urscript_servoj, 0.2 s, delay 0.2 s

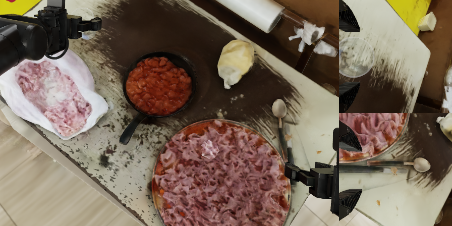R joints -59 -36 52 -86 -83 72 -21, 551 -131 64, 36 29 -89, 52 -85 -7, 67. L joints 89 121 59 -55 119 15 12, 622 615 74, 65 27 -71, 37 -93 -1, 87. Camera 212 60 913, 32 19 -93, 52 -86 0
servoj([-1.0249, -0.6352, 0.8994, -1.5056, -1.4565, 1.2611, -0.3665]) # right
rq_move(92) # right
servoj([1.5501, 2.1082, 1.0249, -0.9512, 2.0696, 0.2668, 0.2050]) # left
rq_move(43) # left

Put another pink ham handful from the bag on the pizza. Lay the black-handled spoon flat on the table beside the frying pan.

rq_move(187) # right
servoj([1.3186, 1.8803, 1.0307, -1.2499, 1.9985, 0.5232, 0.3275]) # left
rq_move(130) # left
